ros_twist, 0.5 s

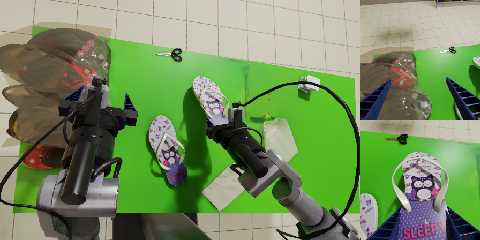R 398 -143 111, 65 11 -76, 15 -99 -1, 71. L 441 228 274, 81 -12 -57, -15 -99 -1, 103. Camera 298 196 883, 12 -25 -96, -3 -97 25

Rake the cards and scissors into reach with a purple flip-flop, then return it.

right_twist: {linear: {x: 0.105, y: 0.042, z: 0.085}, angular: {x: -0.09, y: 0.48, z: 0.11}}
right_gripper: {position: 0.030}
left_twist: {linear: {x: 0.000, y: 0.000, z: 0.000}, angular: {x: 0.00, y: 0.00, z: 0.00}}
left_gripper: {position: 0.103}
